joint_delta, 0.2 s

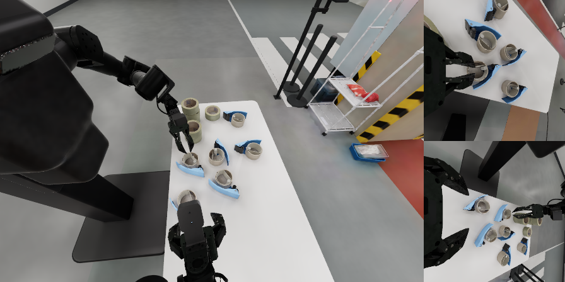R joints -13 -61 22 -115 -10 20 80, 361 -200 171, -11 60 -79, 98 18 0, 95. L joints -5 50 -31 -143 18 76 -30, 318 114 86, 22 -45 -86, -91 -42 -1, 19. Camera 403 -301 717, 5 60 -80, 100 -7 0

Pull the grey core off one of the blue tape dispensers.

L721428627395498540628499
